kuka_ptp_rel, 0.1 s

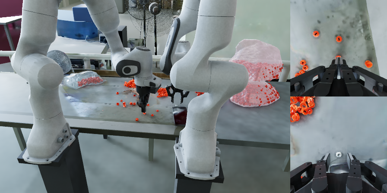R joints -2 8 12 -161 -8 168 -27, 360 -232 38, -1 0 -100, 0 -100 0, 36. L joints -34 18 -17 -146 17 163 -7, 260 -57 30, 0 -1 -100, -97 26 0, 1. Camera -701 -175 666, 86 10 -50, 12 -99 0

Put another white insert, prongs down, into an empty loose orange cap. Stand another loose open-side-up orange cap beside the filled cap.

R: GRIP(35.6)
L: PTP_REL {A1 0.68, A2 -0.52, A3 -0.44, A4 -0.11, A5 -0.50, A6 -0.41, A7 0.76}
L: GRIP(0.0)
